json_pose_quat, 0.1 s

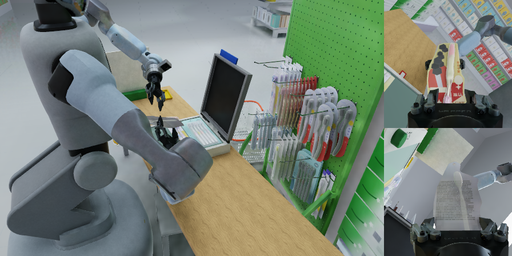R 300 -20 644, 30 92 26, -63 -1 78, 84. L 297 87 666, -31 -91 -28, -66 0 75, 50. Camera -36 -909 1229, 38 75 -54, 89 -45 0
{"right": {"position": [0.300, -0.020, 0.644], "rotation": [0.366, -0.096, 0.599, 0.705], "gripper": 0.084}, "left": {"position": [0.297, 0.087, 0.666], "rotation": [0.591, 0.700, -0.388, 0.103], "gripper": 0.050}}

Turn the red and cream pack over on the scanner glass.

{"right": {"position": [0.300, 0.002, 0.646], "rotation": [0.372, -0.121, 0.602, 0.697], "gripper": 0.043}, "left": {"rotation": [0.591, 0.700, -0.387, 0.103]}}
